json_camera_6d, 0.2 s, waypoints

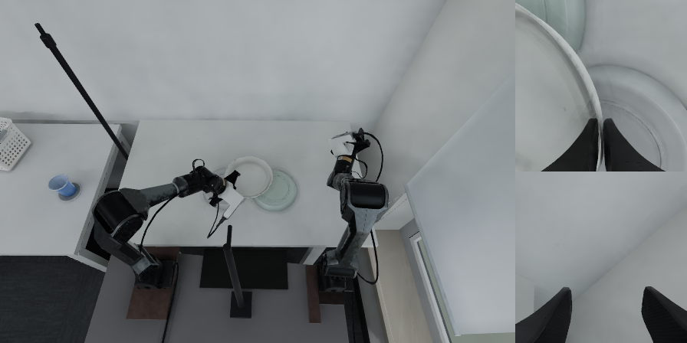R 355 -137 990, 40 -78 48, 63 -14 -76, 49. L -94 75 991, 27 22 94, -60 80 -2, 3. Camera 964, 1 -53 -85
{"right": {"position": [0.355, -0.137, 0.990], "rotation": [-0.659, -0.611, -0.439, 0.634, -0.138, -0.761], "gripper": 0.049}, "left": {"position": [-0.094, 0.075, 0.991], "rotation": [0.752, 0.563, -0.343, -0.604, 0.797, -0.015], "gripper": 0.003}}

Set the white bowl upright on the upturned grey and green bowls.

{"right": {"position": [0.355, -0.138, 0.989], "rotation": [-0.660, -0.610, -0.438, 0.633, -0.138, -0.762], "gripper": 0.050}, "left": {"position": [-0.096, 0.100, 0.996], "rotation": [0.736, 0.575, -0.358, -0.640, 0.764, -0.087], "gripper": 0.000}}
